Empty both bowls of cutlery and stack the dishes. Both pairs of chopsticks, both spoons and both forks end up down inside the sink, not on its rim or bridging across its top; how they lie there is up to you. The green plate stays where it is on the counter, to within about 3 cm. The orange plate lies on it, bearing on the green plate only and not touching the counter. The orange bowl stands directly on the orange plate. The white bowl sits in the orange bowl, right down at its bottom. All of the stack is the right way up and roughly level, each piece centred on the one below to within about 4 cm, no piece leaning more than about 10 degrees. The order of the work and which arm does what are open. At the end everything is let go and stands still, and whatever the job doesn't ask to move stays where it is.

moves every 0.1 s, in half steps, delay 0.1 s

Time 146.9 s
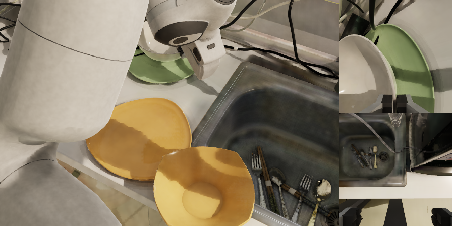C548 R614597317502600505586501449078e552526213 L510665458476587542546549426005e495544360

L500452479
L499462477494502502496
L496468476494504502496
L496468476494504502496
L498466482
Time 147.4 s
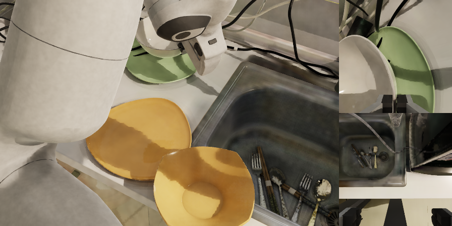C548 R614597317502600505586501449078e552526213 L510664456476588541545548425005e493542358

L500466487
L501470496
L502482499
L501494502
L501504504
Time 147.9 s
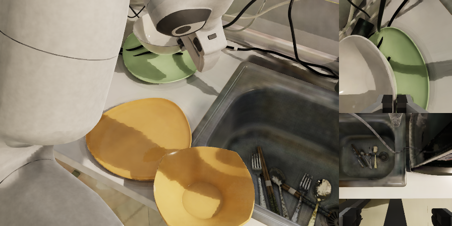C548 R614597317502600505586501449078e552526213 L509658454476588541545547424005e491538356

L502510506
L502510506
L502508506
L502508506
L502508508
L502506508
L502504508
L503500510
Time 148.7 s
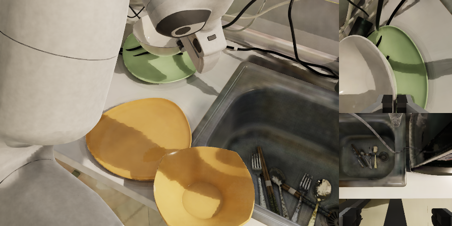C548 R614597317502600505586501449078e552526213 L509660454476588540545547424005e491538356

L505498509
L504498507
L502500506
hold
hold
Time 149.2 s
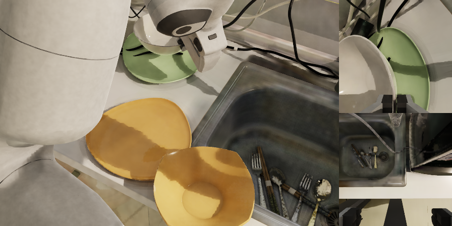C548 R614597317502600505586501449078e552526213 L510659455476588541544547424005e491539356

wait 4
L488500489502496499496
L479500480502492499496
L459500458502484499496
L444500436503478501496
L434496418503472501496
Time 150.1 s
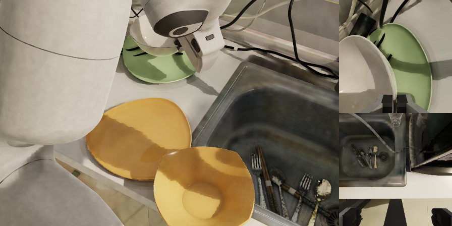C548 R614597317502600505586501449078e552526213 L504661453473588539551548428005e491538355

L430490407503470501496
L430482401503470501496
L430478399502470499496
L428478399500470500496
L424480400501468502496
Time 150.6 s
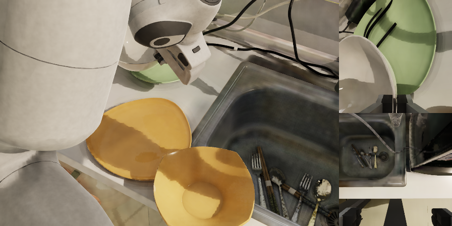C548 R614597317502600505586501449078e552526213 L491662441466588534564548441005e490534351

L419482406501468502496
L417484411501466502496
L414486421503468501496
L412488428503470501496
L409490439501472502496
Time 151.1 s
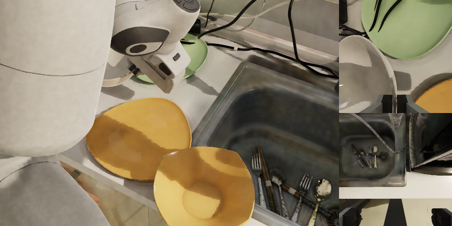C548 R614597317502600505586501449078e552526213 L477662431460587528574549455005e486530347

L410490447501474502496
L407492460501474502496
L406494467500476500496
L404496476502476499496
L403500479502476499496
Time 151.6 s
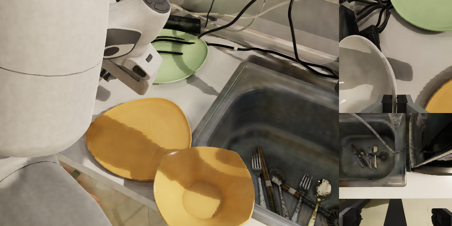C548 R614597317502600505586501449078e552526213 L459662428454586522580550468005e481529347

L410504483502476499496
L423510483502478499496
L436514485499480498496
L462516487499486498496
L478524490500492500496
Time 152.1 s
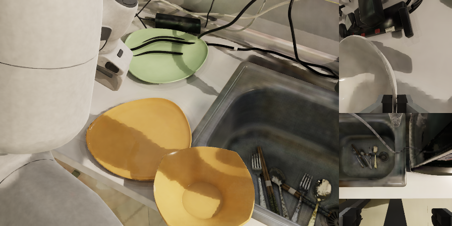C548 R614597317502600505586501449078e552526213 L444662427453586516584550480005e478529350

L487530494
L492534494
L491530497
L492528496
L493524498
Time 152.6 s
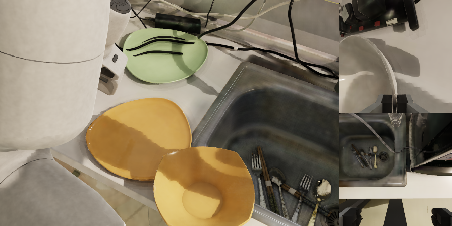C548 R614597317502600505586501449078e552526213 L442666427453587516585550481005e479532353

L495522497
L497522497
L497522497
L497520497
L497514497
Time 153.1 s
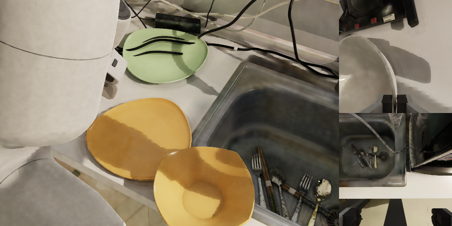C548 R614597317502600505586501449078e552526213 L442669427453587516585550481005e481534356

L497510497
L499508496500498500528
L499506496500498500528
L501506496500498500524
L501508496
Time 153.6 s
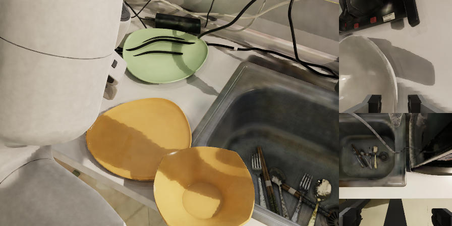C548 R614597317502600505586501449078e552526213 L441669427452586516585550481033e481535356

L503508495
L503506495
L501504497
hold
hold
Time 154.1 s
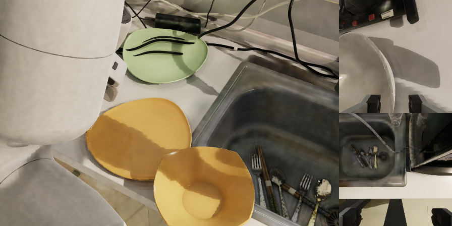C548 R614597317502600505586501449078e552526213 L442671426452587515585550482031e481535357

hold
hold
hold
hold
hold
L529458491
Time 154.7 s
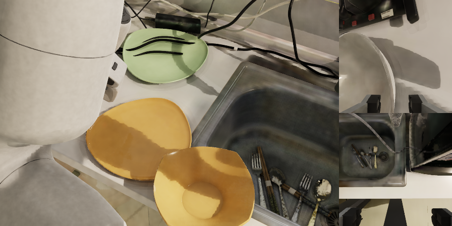C548 R614597317502600505586501449078e552526213 L442671426452586515585550481031e481534355

L555418482
L582410474498492494500
L601414461498484488500
L609442448496476480500
L606470439493472477500
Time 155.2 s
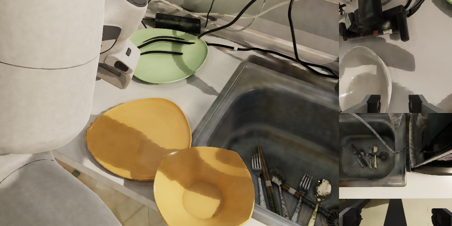C548 R614597317502600505586501449078e552526213 L453659427453587515586549487031e479529348

L602488438493472477506
L601498440491472478506
L601500442491472480511
L601500442491472480507
L602498444494472481510
